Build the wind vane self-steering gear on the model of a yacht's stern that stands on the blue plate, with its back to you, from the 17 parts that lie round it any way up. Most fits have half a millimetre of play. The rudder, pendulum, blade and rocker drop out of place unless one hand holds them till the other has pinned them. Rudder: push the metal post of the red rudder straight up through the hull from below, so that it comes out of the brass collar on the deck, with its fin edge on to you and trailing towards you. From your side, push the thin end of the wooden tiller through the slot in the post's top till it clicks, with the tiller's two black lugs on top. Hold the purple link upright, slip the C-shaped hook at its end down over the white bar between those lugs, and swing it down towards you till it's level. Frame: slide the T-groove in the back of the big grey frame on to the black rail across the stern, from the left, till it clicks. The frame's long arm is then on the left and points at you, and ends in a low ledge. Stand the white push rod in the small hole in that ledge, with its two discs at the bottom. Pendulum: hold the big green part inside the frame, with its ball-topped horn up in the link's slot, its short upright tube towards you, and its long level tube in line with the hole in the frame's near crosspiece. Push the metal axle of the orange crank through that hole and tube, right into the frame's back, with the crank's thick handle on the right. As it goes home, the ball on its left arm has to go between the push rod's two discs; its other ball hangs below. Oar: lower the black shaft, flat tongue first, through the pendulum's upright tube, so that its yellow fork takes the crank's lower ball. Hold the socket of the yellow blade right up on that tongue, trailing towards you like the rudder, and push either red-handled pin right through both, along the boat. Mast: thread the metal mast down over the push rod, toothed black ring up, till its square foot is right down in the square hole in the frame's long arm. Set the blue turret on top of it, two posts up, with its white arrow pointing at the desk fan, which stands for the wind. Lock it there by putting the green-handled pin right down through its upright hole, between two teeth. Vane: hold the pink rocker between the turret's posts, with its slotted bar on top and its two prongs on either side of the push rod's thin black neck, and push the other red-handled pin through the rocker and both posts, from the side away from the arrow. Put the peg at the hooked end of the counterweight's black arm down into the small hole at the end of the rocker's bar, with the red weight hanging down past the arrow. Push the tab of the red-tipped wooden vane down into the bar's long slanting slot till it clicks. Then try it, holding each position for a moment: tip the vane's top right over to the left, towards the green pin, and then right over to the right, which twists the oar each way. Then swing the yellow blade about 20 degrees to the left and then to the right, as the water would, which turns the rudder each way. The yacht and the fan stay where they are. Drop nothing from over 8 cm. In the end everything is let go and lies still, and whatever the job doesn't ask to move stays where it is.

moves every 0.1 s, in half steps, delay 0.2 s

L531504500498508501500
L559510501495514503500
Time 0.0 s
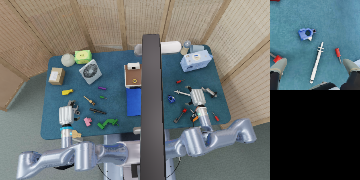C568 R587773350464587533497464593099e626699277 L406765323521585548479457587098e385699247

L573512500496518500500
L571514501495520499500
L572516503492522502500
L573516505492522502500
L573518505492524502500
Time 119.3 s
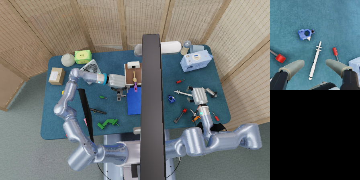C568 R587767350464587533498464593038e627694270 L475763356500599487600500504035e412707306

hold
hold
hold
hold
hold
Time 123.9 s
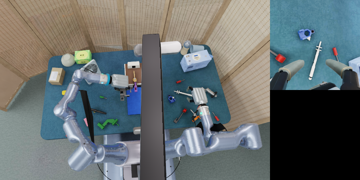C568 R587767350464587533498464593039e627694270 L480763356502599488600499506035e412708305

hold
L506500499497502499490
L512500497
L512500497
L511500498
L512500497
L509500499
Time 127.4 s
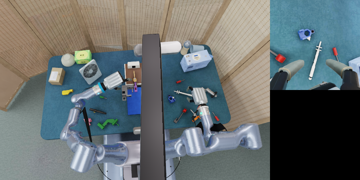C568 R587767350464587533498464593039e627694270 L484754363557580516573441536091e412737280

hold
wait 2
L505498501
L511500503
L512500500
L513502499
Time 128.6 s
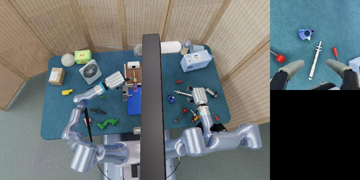C568 R587767350464587533498464593039e627694270 L487753364558579517571440537092e413738280

L504502495
L505502497
L503502498
hold
hold
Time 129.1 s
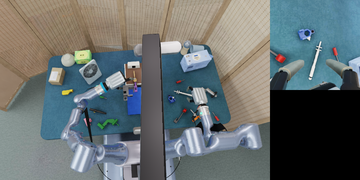C568 R587767350464587533498464593039e627694270 L487754364558580517571440536092e413737280

hold
L506500499
L512500500
L512500500
L511500503
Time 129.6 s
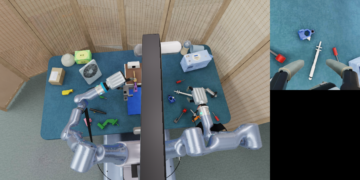C568 R587767350464587533498464593039e627694270 L488754363558580516572440536092e413737280

L514500503
L511498503
L504498502e496494505
L499498503e493494504
L496496505
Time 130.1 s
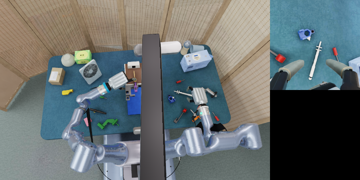C568 R587767350464587533498464593039e627694270 L491754363558580516572441536092e414738280

L496496505
L496496505
L496498505
L496498505
L497498502
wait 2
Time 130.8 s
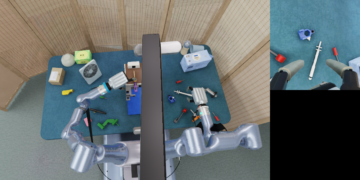C568 R587767350464587533498464593039e627694270 L492754363558580516572440536092e413737281

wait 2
L504500500
L510500501
L513502499
L516502500
L518502499
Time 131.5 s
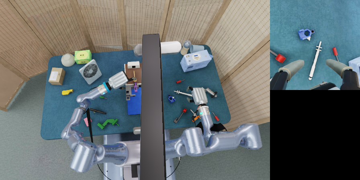C568 R587767350464587533498464593039e627694270 L492754364558580517571440537092e413737281

L518502496
L514502496
L510500497e497494507
L507500496e494494506
L502500496
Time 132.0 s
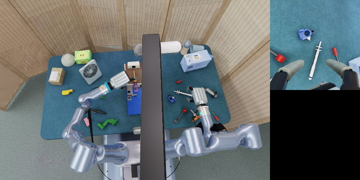C568 R587767350464587533498464593039e627694270 L494754364558580517571440537092e414738281

L503500498
L503500498
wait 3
L503500498
L506500499
L504500500
hold
hold
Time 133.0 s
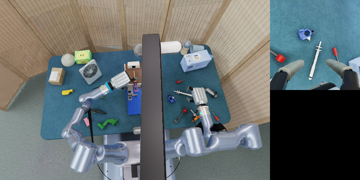C568 R587767350464587533498464593039e627694270 L495754364558580517572440536092e413737281

hold
L490494499
L480486498
L464474498
L453466500
L467476504
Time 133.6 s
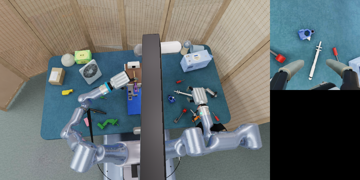C568 R587767350464587533498464593039e627694270 L493752363558580516572440536092e412736281

L486492504
hold
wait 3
R513516499498508492500 L469500488498494501500
R526532501495514484500 L442502474496486500500
R525536499493516488500 L434506472496484500500
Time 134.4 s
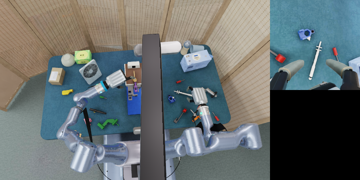C568 R588767350466588533498464593039e627695270 L488748363558580516571440536092e408734279

R520534502494516487500 L436510471496480500500
R516534504494518487500 L435510469495476499500
R509530504495516489500 L436512471495476499500
R509532504494518487494 L436512471493474500500
R512536504494520483494 L435512469493470500500
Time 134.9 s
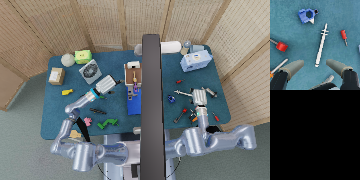C568 R595776350485594531506469595039e626702271 L472749355556580523564441550092e403734261

R506530506495516489500 L448512476495474499500
R508532505495516489491 L449512477495474499500
R518538506493520481491e473562502 L443512472493470497500
R509530504495514489500e478550499 L454510479495476499500
R509536506495516489500 L454510479495476499500
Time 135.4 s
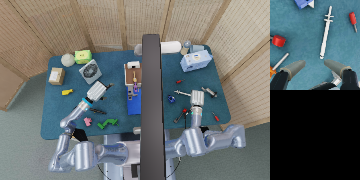C568 R599784350503596527514472595033e623713273 L460751349551580530552443564092e404735243

R522550510492520479500 L446510472495470499500
R505538509495514489500 L457510479495476499500
R495540519499510494500 L464508482495480499500
R496554533498510492500 L457508479495476499500
R489556532496508493500 L454510479495476499500
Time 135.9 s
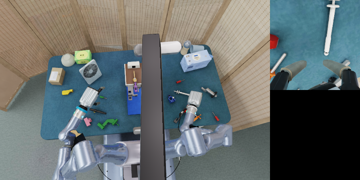C568 R603794352521596520523475594029e615727276 L447753343544582537535446577092e411733227

R490530518e472530503 L449510475495472499500
R494510506e489514490 L440510471493468497500
L455510480495476499500
L455508480495478499500
L446508472495474499500
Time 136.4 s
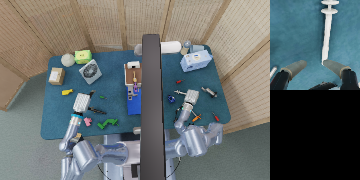C568 R602802357526595517527475593029e607735279 L435755337537583542516450585092e421731215

L449510475495476499500
L450508476496478498500
L444506473496476498500
L438508472495474499500
L465504484497484499500
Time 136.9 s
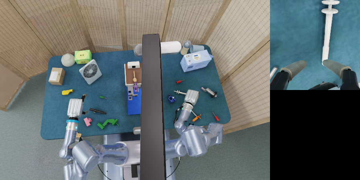C568 R602802357526595517527475593029e607735279 L422758330528585545496454589092e430729209

L471504487499490498500
L468504486500492500500
L467504485498490501500
L477502488499492498500
L480502491499494498500
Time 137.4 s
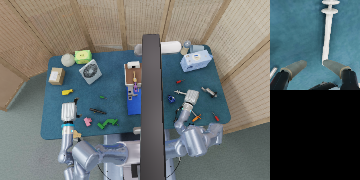C568 R602802357526595517527475593029e607735279 L413759326523586546486456589092e434728206

L481502493500494500500
L484500493
L487502494500496500500e495492496
L487502494497496499500e494490494
L489504493498496497500
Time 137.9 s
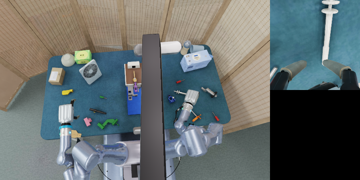C568 R602802357526595517527475593029e607735279 L407760324521586547482456588092e436727206

L490502495
L495500499
hold
hold
hold
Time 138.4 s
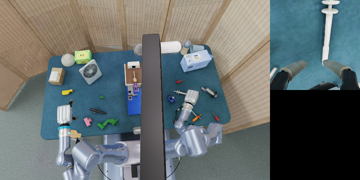C568 R602802357526595517527475593029e606735279 L406760323521586547480457588092e435727205

hold
R479508520500500500495
R466514537500500500495
R464512533
R473512526
R477514523
R476512522
R486514516
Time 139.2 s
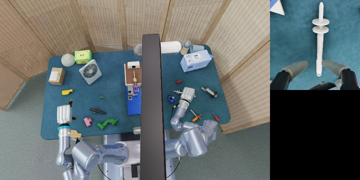C568 R597805363527595517527475593024e601738283 L406760323521586547480457588092e435727205

R494516513
R496514509
R497512507
R499512505
R500512504
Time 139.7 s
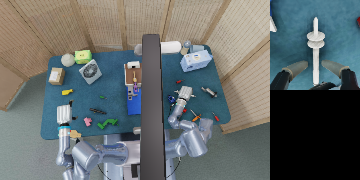C568 R594809367526595517527475593024e597740286 L406760323521586547479457588092e435727205

R499510503
R499510503
R499508503501498502479
R498506501501498502479
Re499496510
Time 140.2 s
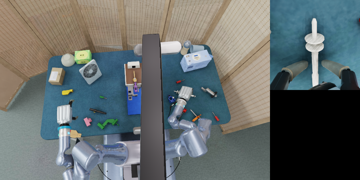C568 R595811368527595518528475593024e595741286 L406760323521586547479457588092e435727205

Re499496510
hold
hold
hold
hold
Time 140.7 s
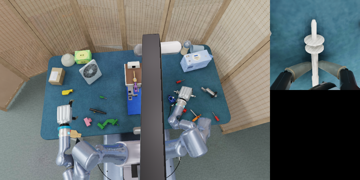C568 R595812368526595519527474593008e596740287 L406760323521586547479457588092e435727205

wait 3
R499474498
R499446498
R503418486503500498497
R506408471504500495497
R485412453509492488497
R465420442513486483497e513506457
R450432441515482479497e499518456
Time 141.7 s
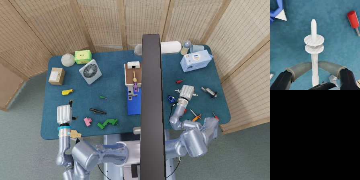C568 R593796363529594520524473593008e603736286 L406760323521586547479457588092e435727205

R446436449517480478497
R444444457518478475497
R447448462518480475497
R449454466518480475497
R449458470518478475497e491516473
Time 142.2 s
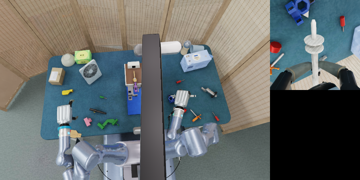C568 R581779351543582538499458591008e603738279 L406760323521586547479457588092e435727205

R449460475518478475497e493514469
R449464475518478475497
R450464479518478475497
R451464481518478475497
R449464482518478475497e500504484
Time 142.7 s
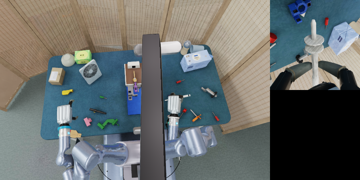C568 R570769345550565557474449582008e601741276 L406760323521586547479457588093e435727205

R447466483518478475497e503502482
R450470483516478476497
R450470486518478475497
R449470489517478473497
R446472488517478473497
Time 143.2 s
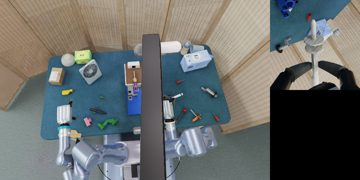C568 R556760340550541576445447565008e601741275 L406760323520586547479457588093e435727205

R446472488518476475497
R445472491518476475497e512488512
R444472492518478472497e513486513
R445472494518478472497
R441472496518478475497
